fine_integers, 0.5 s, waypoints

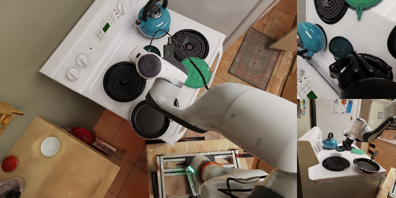R 558 271 75, 43 -3 -90, -90 4 -43, 7. Camera 225 300 749, 22 -2 -97, -6 -100 1
55758,27132,7490,-19362,20257,-4744,658

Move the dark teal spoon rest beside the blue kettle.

59552,25441,5108,-19393,20268,-4419,0
